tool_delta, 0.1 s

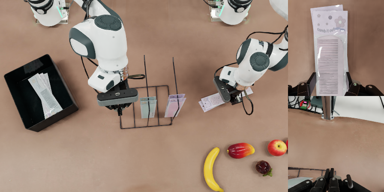R -97 770 216, 0 90 -44, -98 -9 -17, 6. L 406 1031 371, 0 100 -1, -33 1 94, 60. Camera 1052, -1 94 34, 100 1 0

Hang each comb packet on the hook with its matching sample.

R497499502500499500494 L509531460505500488490
